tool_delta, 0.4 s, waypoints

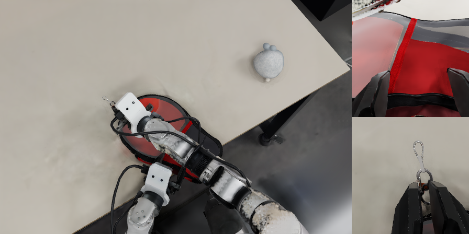R -152 802 314, -72 39 57, 64 4 77, 7. L -3 809 182, 40 35 85, 91 -4 -41, 51. Camera 844, 0 94 34, 100 0 0

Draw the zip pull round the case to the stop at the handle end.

R501566500484504504493 L487501500499495499499
